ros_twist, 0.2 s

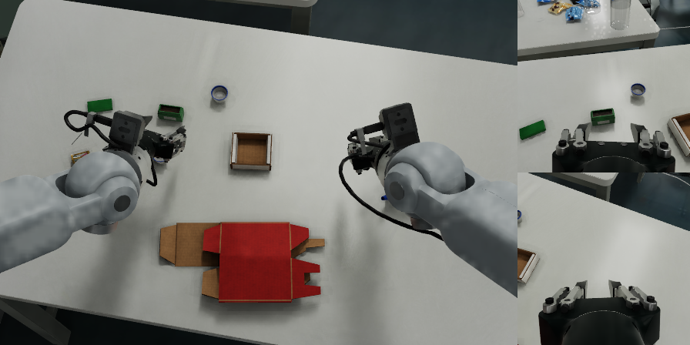R 625 -183 99, 54 19 -82, 34 -94 1, 31. L 654 147 65, 68 -16 -71, -24 -97 -2, 58. Camera 104 -50 1204, 38 3 -92, 7 -100 0

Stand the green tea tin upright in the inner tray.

right_twist: {linear: {x: -0.004, y: 0.000, z: -0.005}, angular: {x: 0.02, y: 0.01, z: -0.01}}
right_gripper: {position: 0.033}
left_twist: {linear: {x: 0.001, y: 0.015, z: 0.001}, angular: {x: -0.02, y: -0.02, z: 0.19}}
left_gripper: {position: 0.057}
